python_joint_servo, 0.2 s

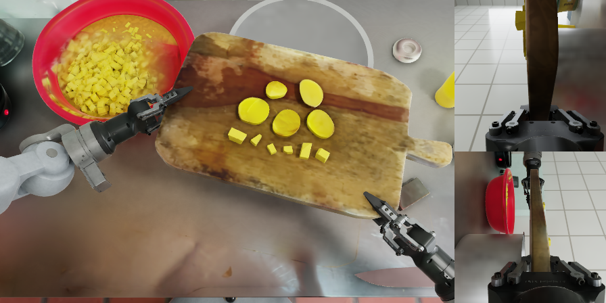R joints -155 42 82 134 -46 32 30, 293 -235 241, 73 68 0, 0 0 100, 25. L joints 130 27 -54 -111 12 -11 -41, 505 82 236, 51 -86 -1, -1 0 -100, 24. Camera 152 1 873, 34 1 -94, 0 -100 -1
right.servo_j([-2.713, 0.739, 1.440, 2.333, -0.802, 0.560, 0.527])
right.gripper.move(0.025)
left.servo_j([2.263, 0.471, -0.950, -1.933, 0.204, -0.196, -0.719])
left.gripper.move(0.024)

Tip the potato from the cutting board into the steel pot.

right.servo_j([-2.709, 0.735, 1.443, 2.329, -0.794, 0.559, 0.526])
right.gripper.move(0.000)
left.servo_j([2.261, 0.470, -0.961, -1.933, 0.204, -0.197, -0.734])
left.gripper.move(0.000)
